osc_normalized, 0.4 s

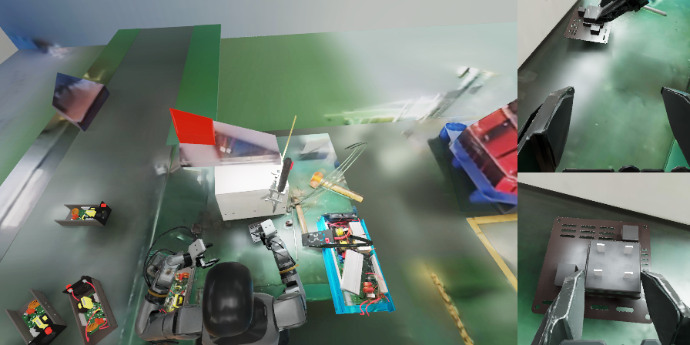R 362 -104 57, 71 26 -65, 34 -94 1, 41. L 245 110 164, 36 -78 -51, -90 -43 1, 62. Camera -89 -60 1074, 62 -3 -78, -8 -100 -2

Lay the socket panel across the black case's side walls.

[-0.122, 0.072, 0.039, -0.001, 0.006, 0.646, 1.00, -0.023, -0.243, -0.060, 0.003, -0.001, -0.234, -0.52]
